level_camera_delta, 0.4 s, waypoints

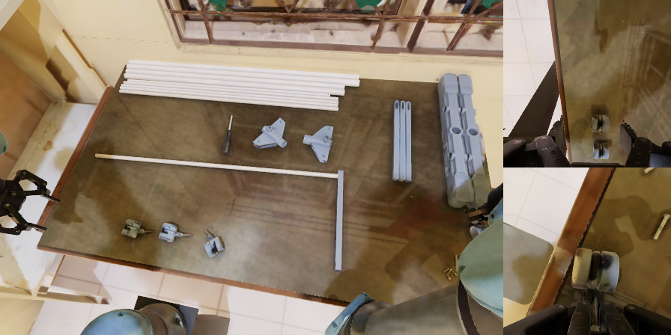R 490 785 221, -1 100 0, -98 -1 -22, 6. L -545 640 220, 42 91 -8, 21 -1 98, 65. Camera 811, -8 89 45, 100 9 0

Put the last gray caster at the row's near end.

R460432497500500500494 L500500500500500500501
